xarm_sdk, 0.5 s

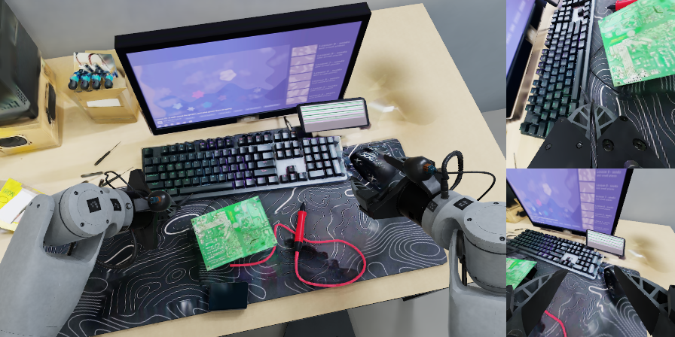R 357 -294 158, 77 24 -60, 30 -95 0, 82. L 399 79 49, 27 -49 -83, -96 -7 -27, 0. Camera 101 -23 806, 42 -8 -90, -19 -98 0
right.set_servo_cartesian([357.0, -293.8, 158.2, 179.7, -53.5, 17.7])
right.set_gripper_position(850)
left.set_servo_cartesian([399.2, 79.0, 49.1, -161.7, -29.1, -95.2])
left.set_gripper_position(0)

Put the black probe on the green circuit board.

left.set_servo_cartesian([393.9, 98.8, 45.4, -171.0, -31.8, -75.7])
left.set_gripper_position(227)
